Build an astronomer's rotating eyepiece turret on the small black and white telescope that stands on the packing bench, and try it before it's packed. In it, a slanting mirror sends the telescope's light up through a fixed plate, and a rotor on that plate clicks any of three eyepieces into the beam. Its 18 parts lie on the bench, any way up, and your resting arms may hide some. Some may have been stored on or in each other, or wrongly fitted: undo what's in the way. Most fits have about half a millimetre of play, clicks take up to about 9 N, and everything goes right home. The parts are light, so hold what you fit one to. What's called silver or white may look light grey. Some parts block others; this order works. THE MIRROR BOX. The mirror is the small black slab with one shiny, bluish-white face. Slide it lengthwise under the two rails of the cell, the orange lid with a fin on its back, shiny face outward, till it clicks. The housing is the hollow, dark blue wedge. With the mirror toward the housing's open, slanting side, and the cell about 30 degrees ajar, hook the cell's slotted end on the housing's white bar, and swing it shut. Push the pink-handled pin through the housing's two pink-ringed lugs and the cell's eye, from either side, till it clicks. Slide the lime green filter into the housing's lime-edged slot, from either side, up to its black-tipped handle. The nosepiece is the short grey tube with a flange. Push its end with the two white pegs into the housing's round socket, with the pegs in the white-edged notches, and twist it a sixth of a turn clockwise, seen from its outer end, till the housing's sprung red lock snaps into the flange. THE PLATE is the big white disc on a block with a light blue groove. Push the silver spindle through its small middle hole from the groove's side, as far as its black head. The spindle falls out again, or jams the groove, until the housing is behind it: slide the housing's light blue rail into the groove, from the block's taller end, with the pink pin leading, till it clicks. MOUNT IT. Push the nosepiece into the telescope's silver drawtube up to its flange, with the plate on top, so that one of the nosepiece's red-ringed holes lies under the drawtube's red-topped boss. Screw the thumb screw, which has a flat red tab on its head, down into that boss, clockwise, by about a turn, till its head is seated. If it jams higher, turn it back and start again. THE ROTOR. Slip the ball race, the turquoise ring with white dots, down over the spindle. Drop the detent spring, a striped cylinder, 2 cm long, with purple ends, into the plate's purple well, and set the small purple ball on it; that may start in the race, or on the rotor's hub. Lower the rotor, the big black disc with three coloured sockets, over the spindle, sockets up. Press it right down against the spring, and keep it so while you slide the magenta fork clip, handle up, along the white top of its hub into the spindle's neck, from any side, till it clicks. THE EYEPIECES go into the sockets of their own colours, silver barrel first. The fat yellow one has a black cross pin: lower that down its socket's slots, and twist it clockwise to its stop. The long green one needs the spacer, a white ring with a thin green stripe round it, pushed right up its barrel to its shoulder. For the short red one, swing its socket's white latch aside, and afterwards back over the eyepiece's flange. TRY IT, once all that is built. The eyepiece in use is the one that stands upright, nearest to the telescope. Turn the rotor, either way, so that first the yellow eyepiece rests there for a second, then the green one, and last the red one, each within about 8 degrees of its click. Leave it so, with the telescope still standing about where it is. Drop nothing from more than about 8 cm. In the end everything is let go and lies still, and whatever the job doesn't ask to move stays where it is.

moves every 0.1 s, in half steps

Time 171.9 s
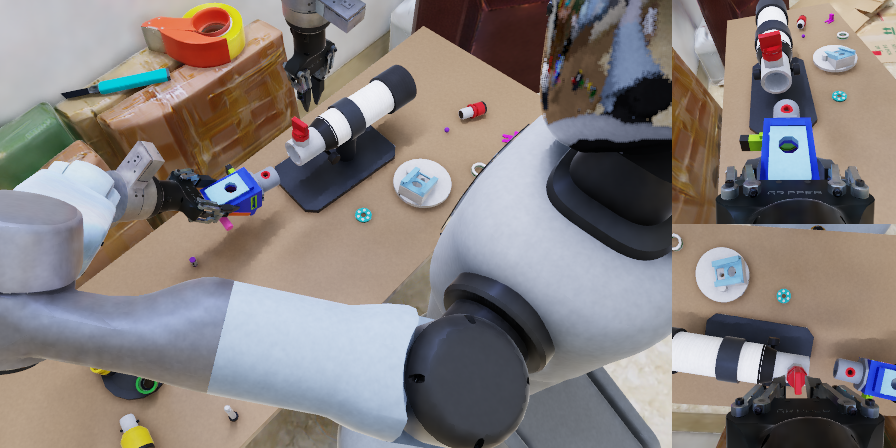C559 R491674416498600501435499424022e577569429 L454702389551572547559510420060e442588291

R483508507504494502500 L505502509495494488490
R483506505503496503500 L504502507496494490490
R489506502 L504500504498498494490
R493508501501498501500 L508500506
R496510501e498520510 L512500511500500497490
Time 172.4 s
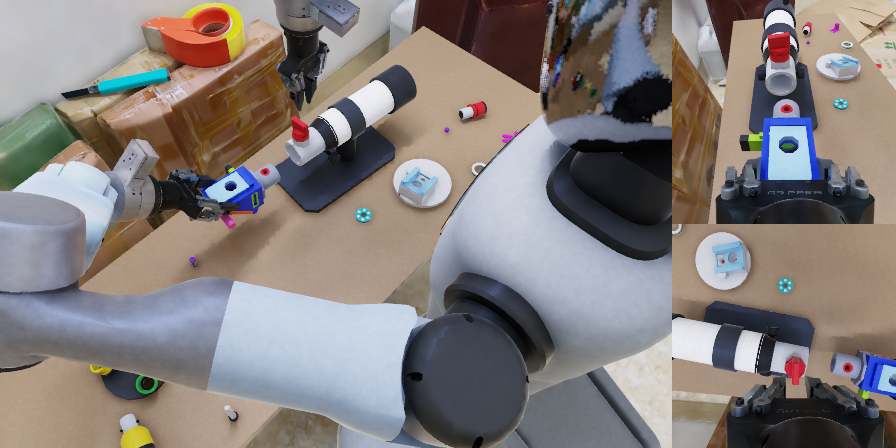C559 R488676418496600503438500422022e575570429 L455703390554570547563504422060e441590292

R499510499e499522511 L515500514
R501512499 L515500511
R500510500 L515498511499500499490
R500508500 L515498511
R500508500 L513498512
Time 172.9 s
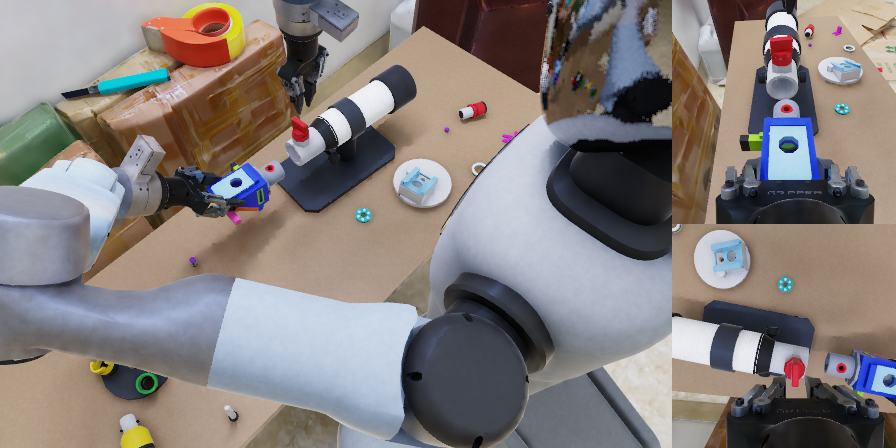C559 R488677417496600503438500421022e575573431 L457703392554570547564502423060e441590294

R499508501 L512496511500502497490
R499510501 L514498509
R499508501 L511500509
R499508501 L512500511500500497490
R499510501500500500500e498518507 L512500511e497508500
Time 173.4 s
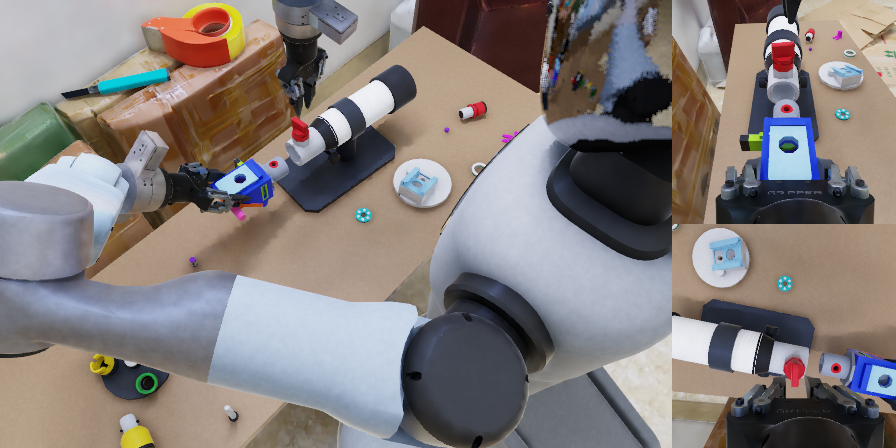C559 R488679418496600504438500421022e574574431 L459703394555569547564501423060e442591295

R499510501e499518508 L512500508
R499510499 L511498509500500497490
R499506501 L508500506
L507500505
L505500503
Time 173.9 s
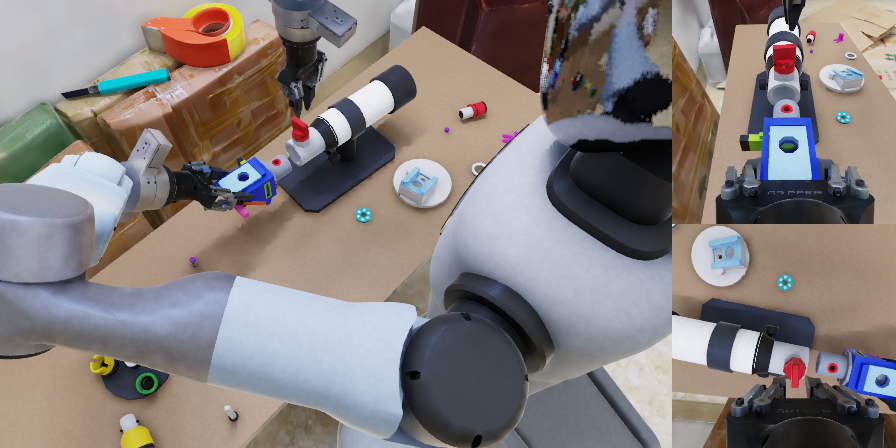C559 R487680418496600504438500421022e574576432 L460703395555569547565500424060e441592295

L505498503
L505498503
L504498502
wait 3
R496516501501500499500
R494530502503502497500
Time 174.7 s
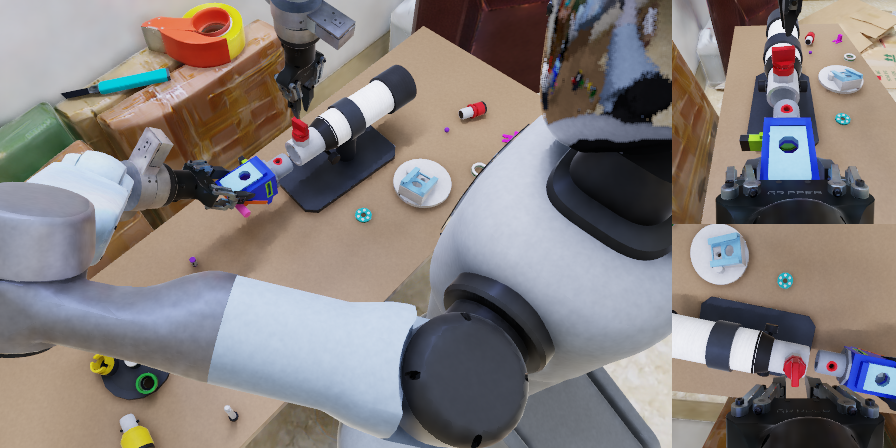C559 R487682418496600504438501422022e573577432 L461703396556568547564500423060e441592295

R494534500503504495500
R497528503502504496500
R498522504
R501520504
R501516501
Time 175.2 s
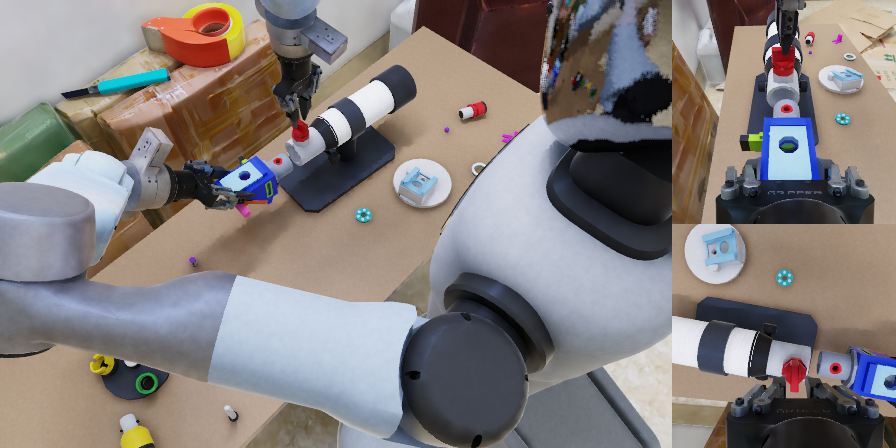C559 R486688418498600505437503423022e569580432 L461703396556568547564500423060e441592295

R501510501
R501510501
R501510501
R503512500
R501512501
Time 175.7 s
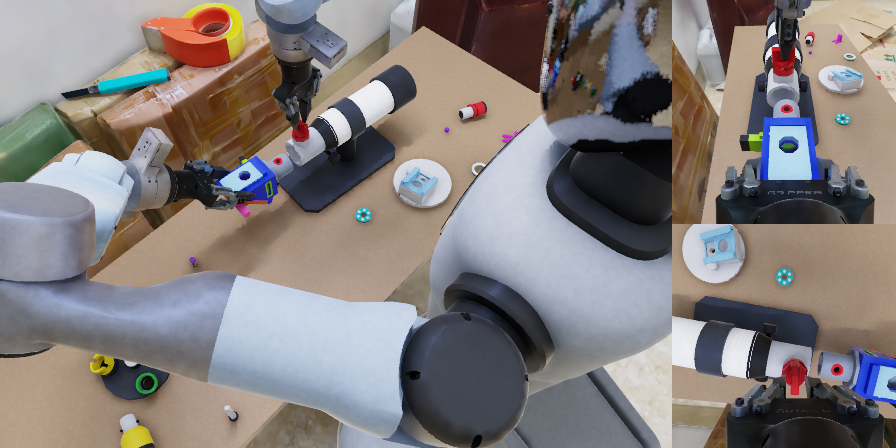C559 R486690419498600505437503423022e569581432 L461703396556568547564500423060e441592295

R501512501
R501506501501500499478
R501502499501500499478
R501502499500500500487
R501502501500500500491
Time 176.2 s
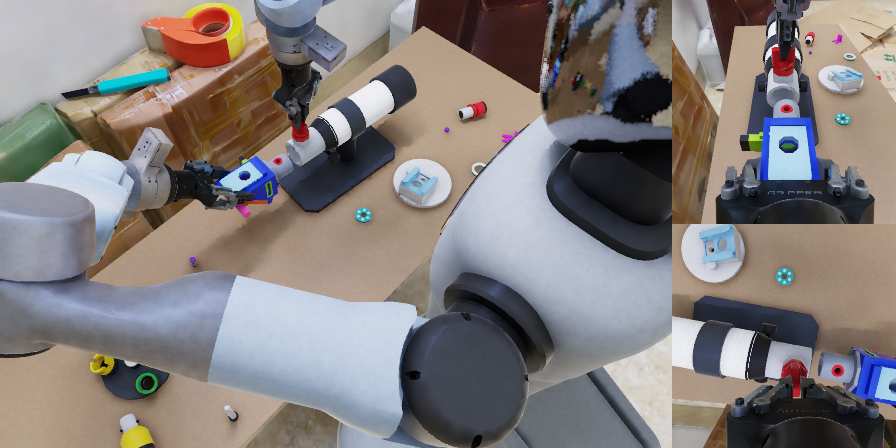C559 R485691418498600505437503423010e568581432 L461703396556568547564500423060e441592295

R503502500500500500491
R503502500500500500491
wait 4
R503500500500484500491
R501498499500468500491
R501498499500464500491
R501498499500462500491
R501498499500462500491
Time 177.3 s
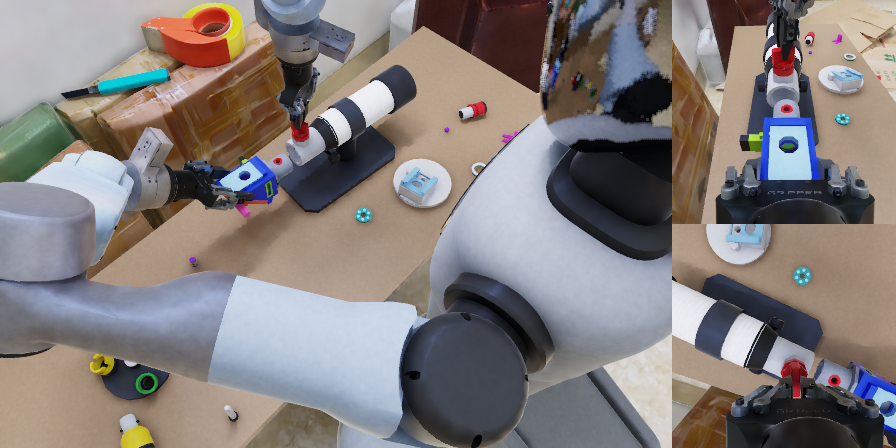C559 R485691418496600504458502409010e569578431 L461703396556568547564500423060e441592295

R503498497501462499491
R504498499501460499491e430386373
R500500500500500500491
R500500500500500500491
R500500500500488500491
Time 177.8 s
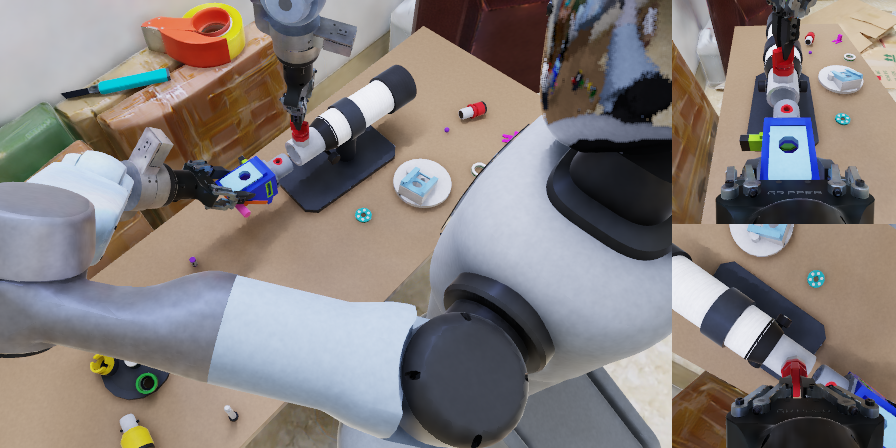C559 R485691418496600504476503403010e556555409 L461703396556568547564500423060e441592295

hold
hold
Re514516525
R500500497500484500491
R499500496500468500491e495492488
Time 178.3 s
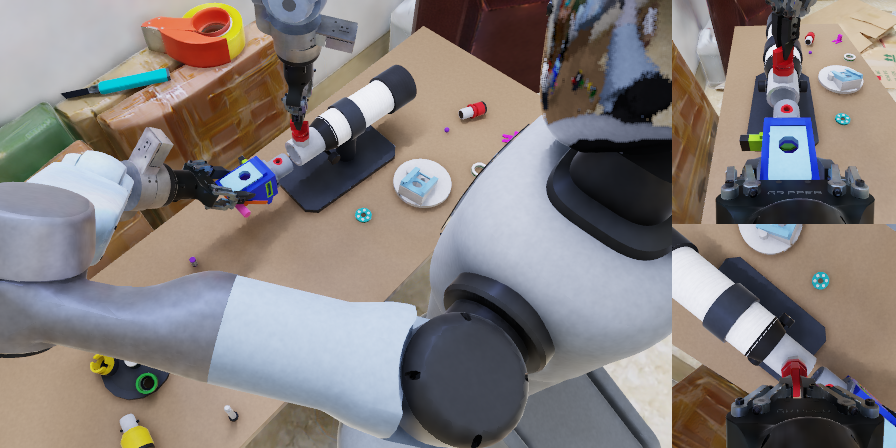C559 R485690418495600503486503401010e557556411 L461703396556568547564500423060e441592295

R499500496500464500491
R499500496499464501491
R500500494499464501491
R500500494499464499491e499498499
R499500493499464499491e492494488
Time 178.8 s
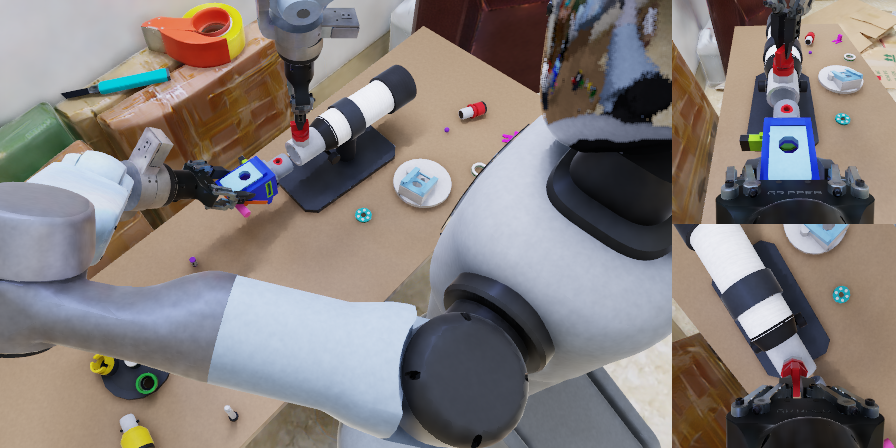C559 R486690418495600502520503402010e558556411 L461703396556568547564500423060e441592295

R500500494500464500491
R500500494499464501491
R501500492499464501491
R501500492499464499491e496496493
R501500492499462499491e498496494
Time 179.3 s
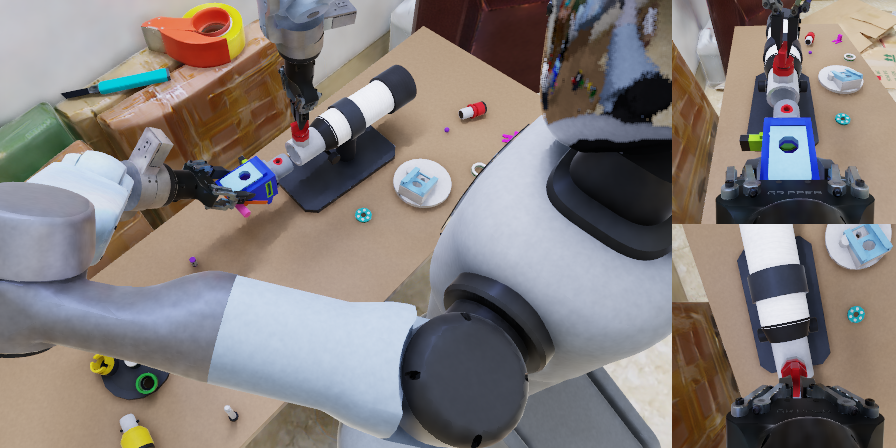C559 R486690418495600500552503414010e557555410 L461703396556568547564500423060e441592295

R501500492499464501491
R501500492499464501491
R502500490497464500491
R502500490499464499491e513514523
R502500490499462499491e518518529
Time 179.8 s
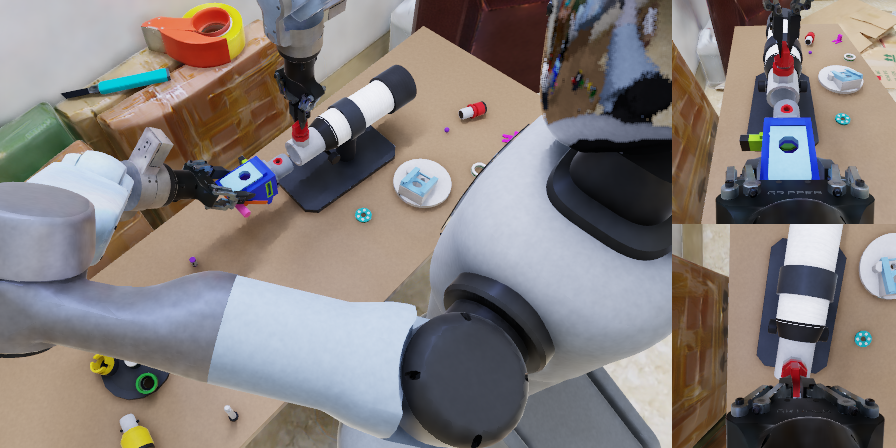C559 R486690418495600499578503437010e558556411 L461703396556568547564500423060e441592295

R502500490497464500491
R504500489497464500491
R504500489497464500491
R505500490497464500491e514516525
R505500490496464498491e517520528
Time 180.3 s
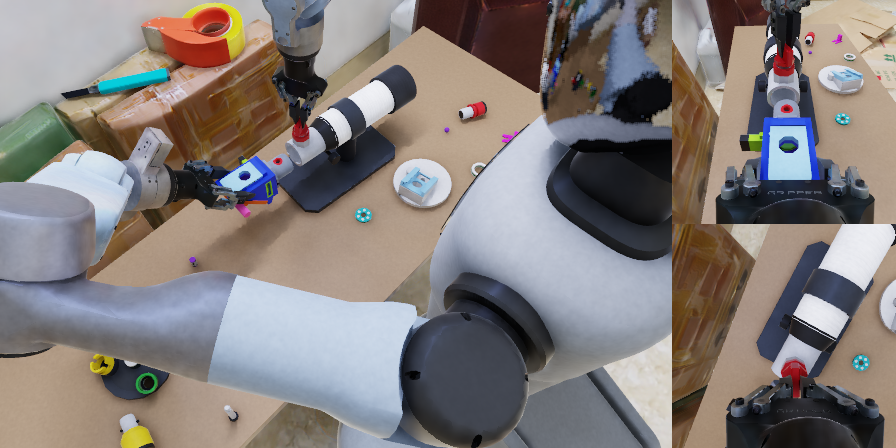C559 R486690418496600498594503467010e560558414 L461703396556568547564500423060e441592295

R505500490496464498491
R505500490499464499491
R505500490497464500491
R505500490496462498491e510516520
R506502492497464497491e513520523
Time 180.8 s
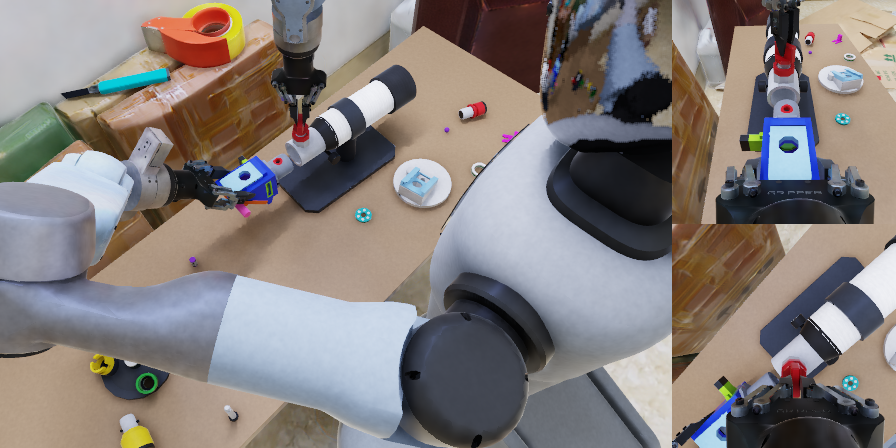C559 R486689418497600496600503498010e561560417 L461703396556568547564500423060e441592295

R506504489497464500491
R508504491497464500491
R508504491497464497491
R508504491497478497491
R508506491497494497491e505512512
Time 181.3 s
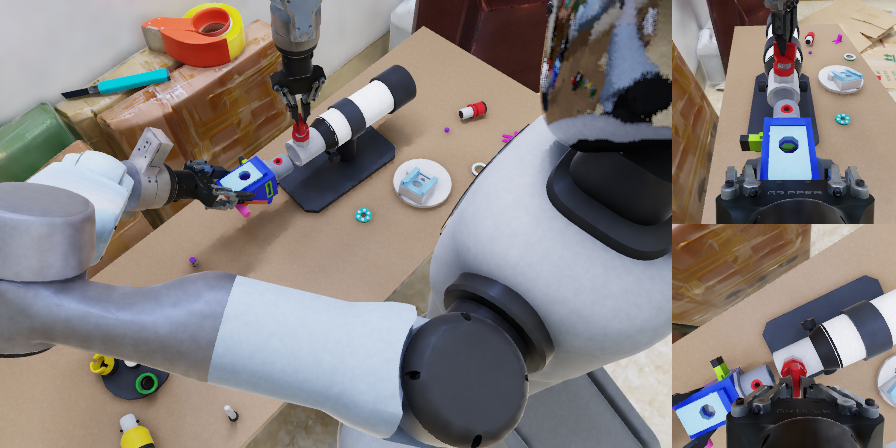C559 R486689418498600496596503526010e562562418 L461703396556568547564500423060e441592295

R508506491e506512513
R508506491
R508506491
R508506491
R508506491
R508506491
R506506492 L503500503
R503506492 L504500507
R503506492 L504500510503500500490
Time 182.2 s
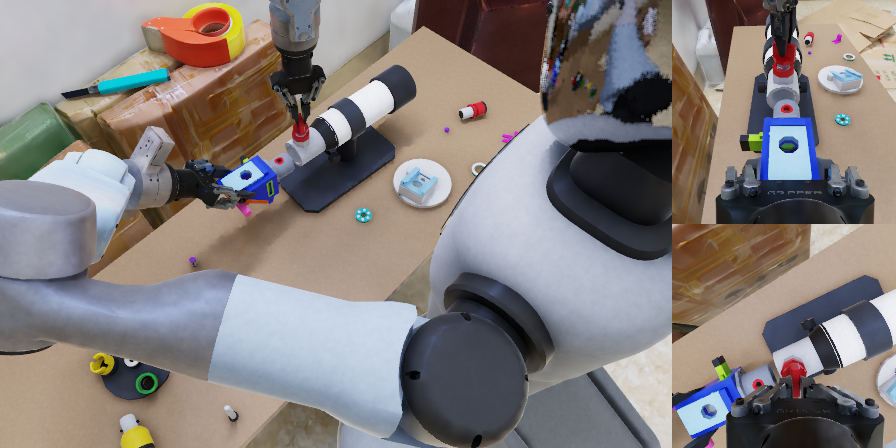C559 R486689418499600496597502526010e562563420 L461703396556569547564500423060e441592296

R503506492e509516516 L504500510
R503506492e510518518 L502500509
R503506492 L504500507503500500490
R503506492 L501500507
R503506492 L500500500
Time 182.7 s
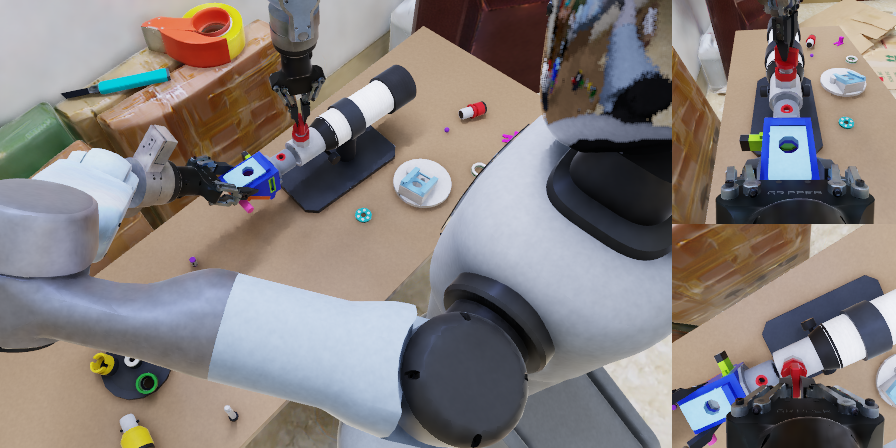C559 R486689418499600496596502526010e563565422 L462702398556567548564502423060e441592297

R505506493
R505506493
R503506492
R503506492
R505506493
R505506493
R503506492
R503506492 L500500503
R505506493 L501498504
R505506493 L501498504
R503506492 L502500506
R503506492 L504500504
R505506493 L505500506
R505506493 L508500506
R505506493 L509500508
R503506492 L509500508
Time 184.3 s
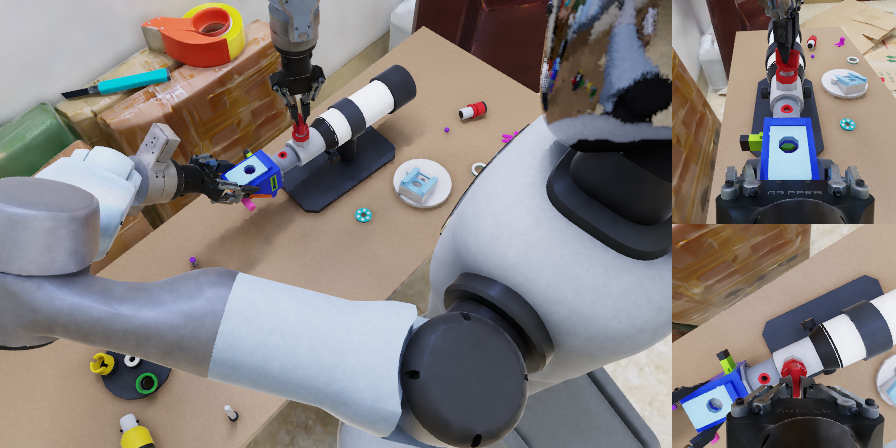C559 R486689418499600496596502526010e563565422 L463702399556567548564502423060e442592297

R503506492 L509500508
R505504493 L512500508
R505504493 L512500508
R503504492 L512500508
R503504492 L509500508
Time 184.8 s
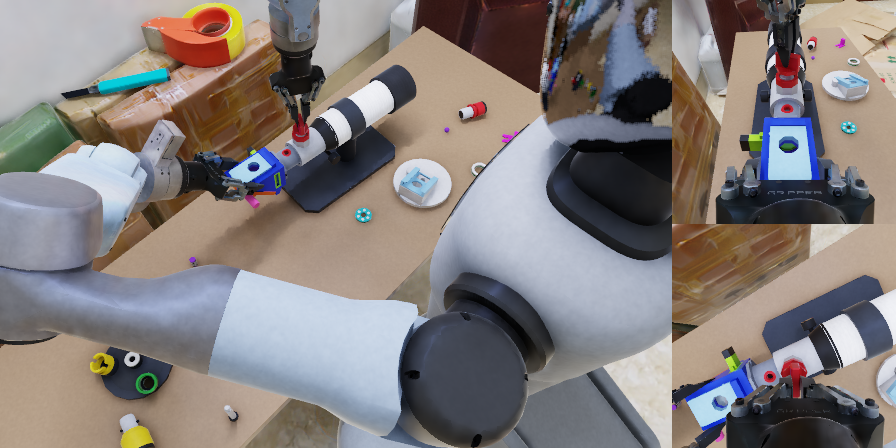C559 R486689418499600496596502526010e563565422 L465702400556567548564502423060e442592298

R505504493 L511500509
R505504493 L509500508
R503504492 L511500509
R503504492 L511500509
R505504493 L511500509
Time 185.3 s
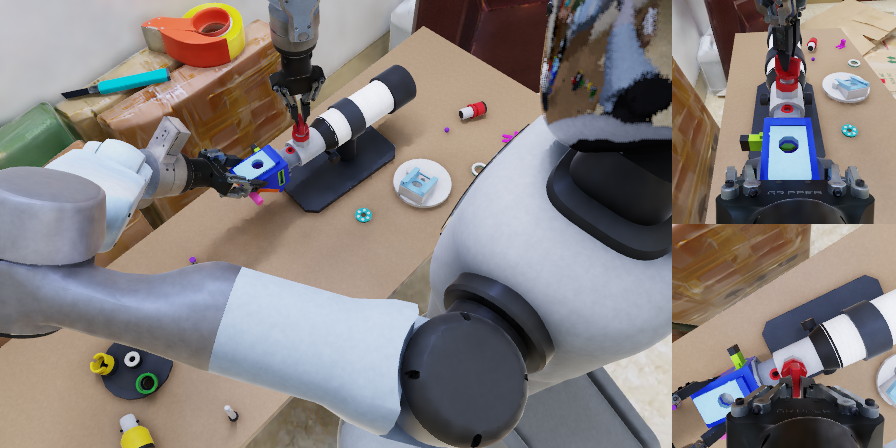C559 R486689418499600496596502526010e563565422 L466702402556568548564502423060e442592299

R505504493 L509502508
R503504492 L511502509
R503504492 L511500509
R505504493 L511500509
R505504493 L509500508
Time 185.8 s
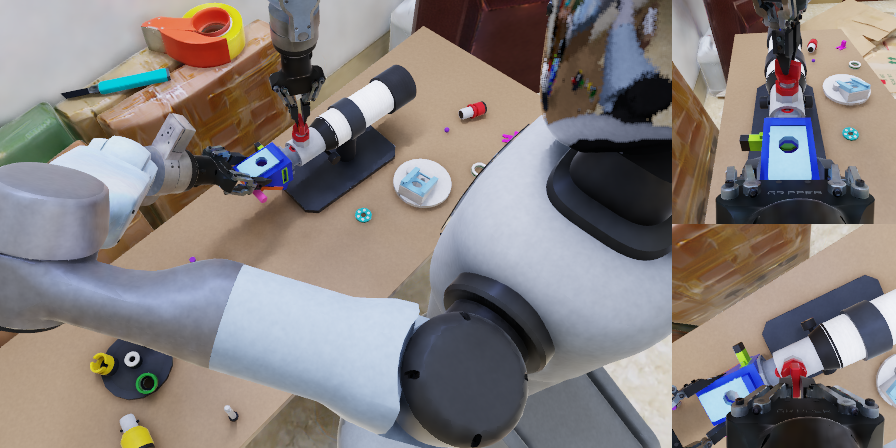C559 R486689418499600496596502526010e563565422 L468702404556568548564502423060e442592300

R505504493 L511500509
R503504492 L511500509
R503504492 L511500509
R505504493 L511502509
R505504493 L511502509
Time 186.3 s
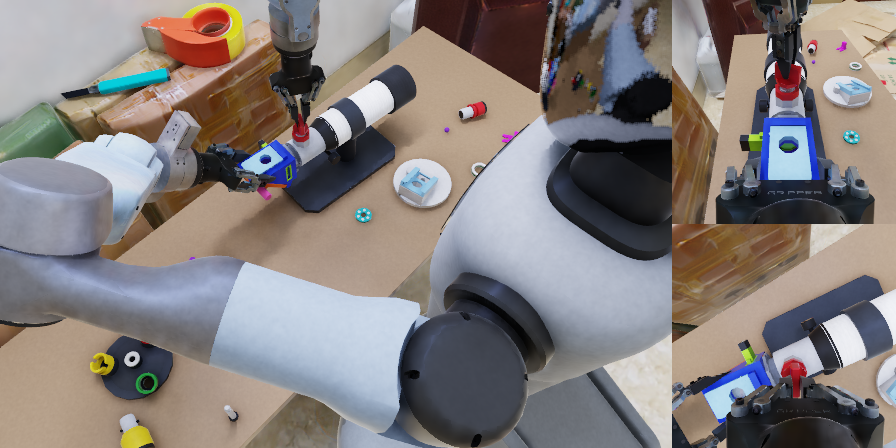C559 R486689418499600496596502526010e563565422 L470702405556568548564502423060e443592302

R505504493 L511500509
R503504492 L511500509
R503504492 L509500508
R505504493 L509500508
R505504493 L511500509
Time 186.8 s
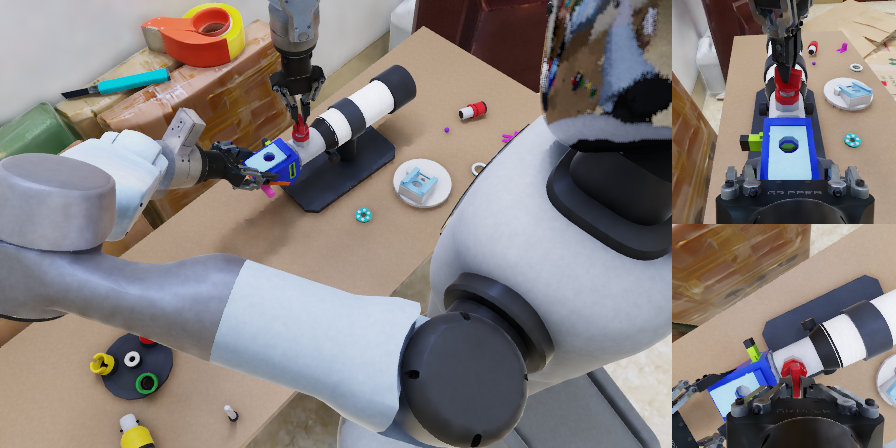C559 R486689418499600496596502526010e563565422 L471702406556568548564502423060e443592303

R505504493 L509500508
R503504492 L507500507
R505504493 L511500509
R505504493 L511500509
R503504492 L500500500
R503504492
R505504493
R505504493
R502506493497516497491
R499506493496532493491
R499506493498538494491
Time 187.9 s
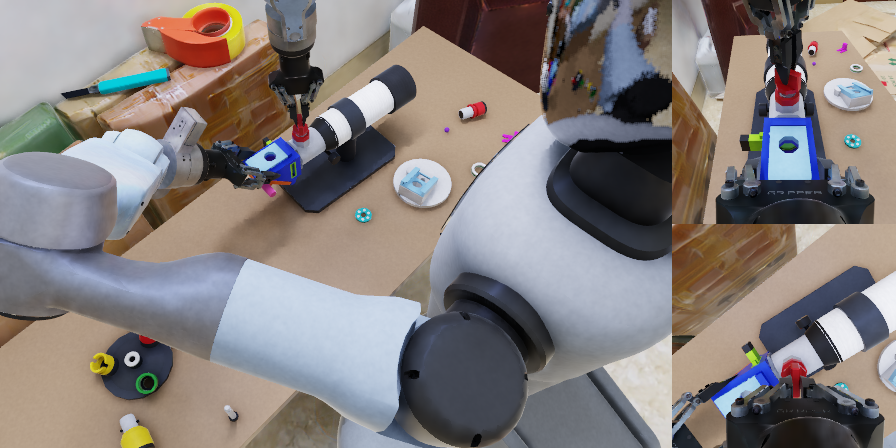C559 R486689418501600495599500511010e562566421 L472702407556568548564502423060e443592303

R499506493499538499491
R499504493499536501491e511510512
R500504494499536501491e513512515
R499504493497538500491
R499504493497538500491
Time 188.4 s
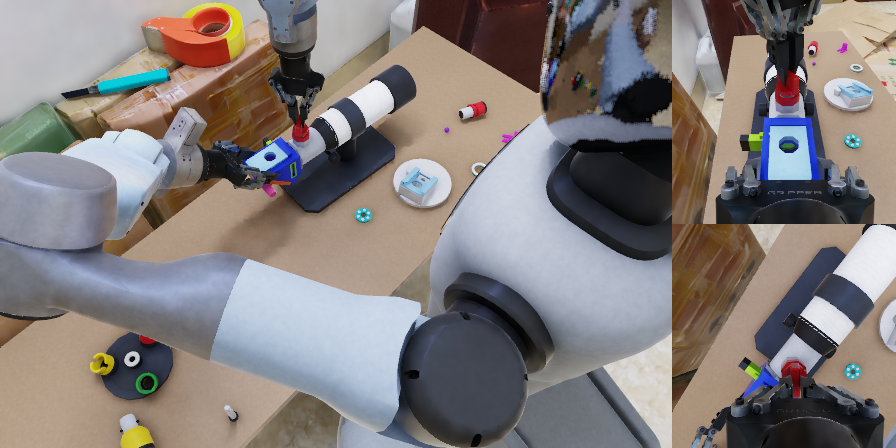C559 R486690418500600495597499477010e563567423 L472702407556568548564502423060e443592303

R499504493499538501491
R499504493499538501491
R499504493499538501491
R499504493499538501491
R499504493499538501491
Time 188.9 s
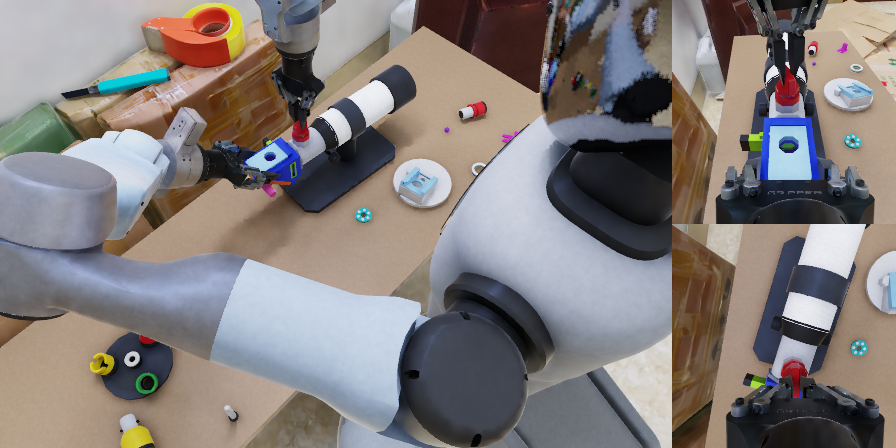C559 R486690418498600496585500447010e565568424 L472702407556568548564502423060e443592303

R499504493499536501491
R499504493499536501491
R499504493499538501491e494482487
R499504493499538501491e489474478
R500504494500534500491
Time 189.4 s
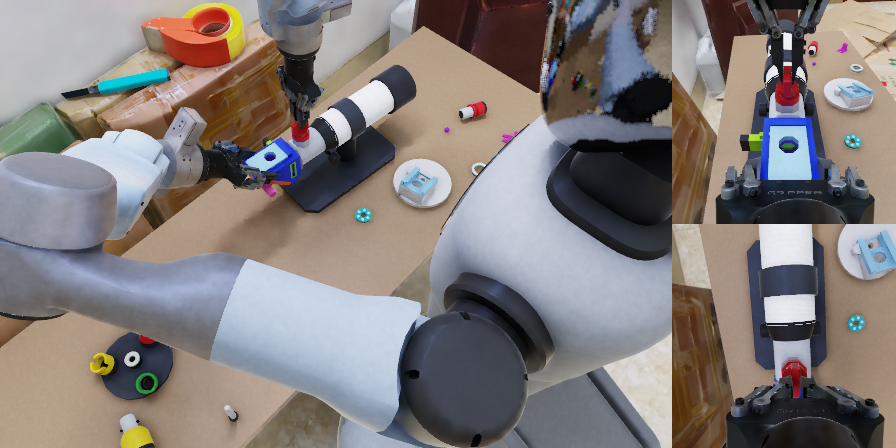C559 R486690418496600497558500419010e565565422 L472702407556568548564502423060e443592303

R500504494500536500491
R499504493499538501491e485474474
R499504493500536500491
R500504494500534500491
R500504494500534500491
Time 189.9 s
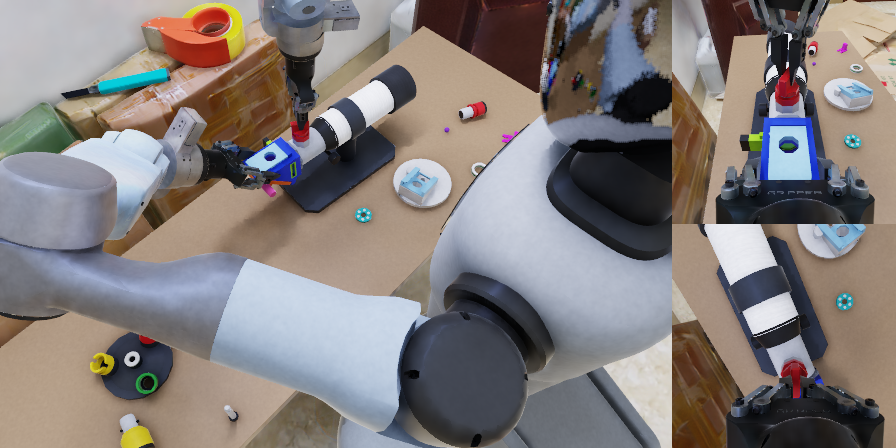C559 R486690418494600498526499404010e562560417 L472702407556568548564502423060e443592303

R500504494500536500491e475472460
R499504493500536500491e475476463
R499504496500536500491
R499504496500536500491
R500504494500536500491
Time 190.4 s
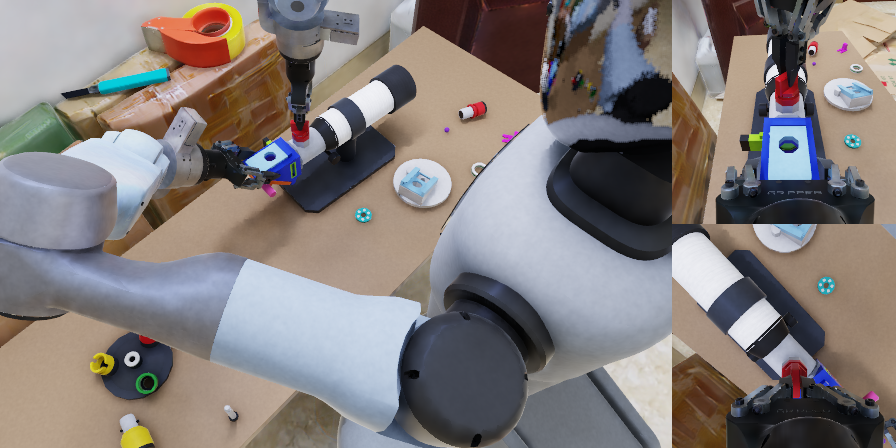C559 R486690418494600500495500400010e558556410 L472702407556568548564502423060e443592303

R500504494500536500491
R499504496500536500491
R499504496500536500491e499502501
R499504496500538500491e506508513
R499506496499538501491
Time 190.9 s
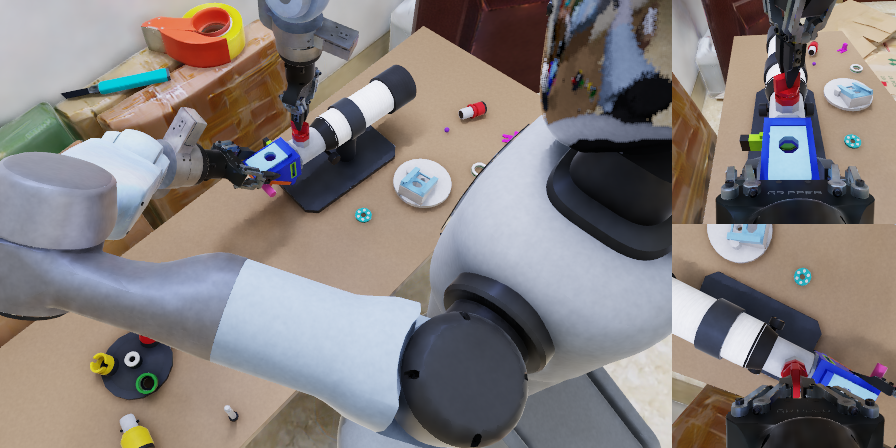C559 R486691418495600502458500409010e556554408 L472702407556568548564502423060e443592303

R499506496499536501491
R499504496500536500491e505510514
R499506496500538500491e511516528
R498506494499538501491
R499506496500538500491
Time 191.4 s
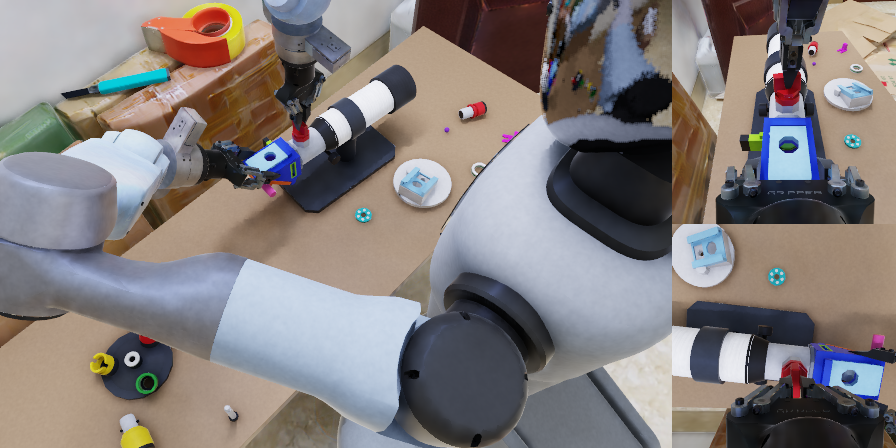C559 R486691418495600504432499427010e557555409 L472702407556568548564502423060e443592303

R499506496500538500491e511520528
R499506496500536500491e519528542
R499506496499538501491
R499506496499538501491
R499506496497538500491e510526529
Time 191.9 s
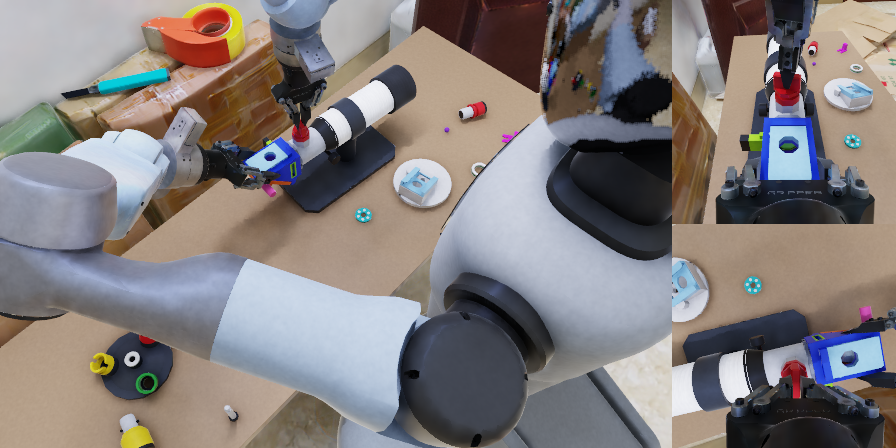C559 R486691418497600506409500458010e558558413 L472702407556568548564502423060e443592303

R499506496499538499491e512532535
R499506496497538500491
R499506496499538501491
R500506497499538501491
R500506497499538499491e508528525
